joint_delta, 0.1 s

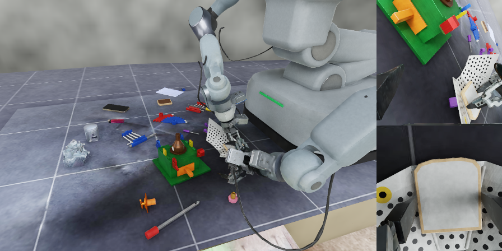R joints -21 75 -74 74 -33 16 -61, 183 3 17, -32 3 -95, 7 100 0, 75. L joints 58 -43 20 -63 -66 8 51, 326 159 99, 28 -86 -43, -44 -51 74, 101. Camera 642 747 584, -28 -83 -48, -95 31 0

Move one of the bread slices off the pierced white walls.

R500500500500500501500459 L557488455515428572527499
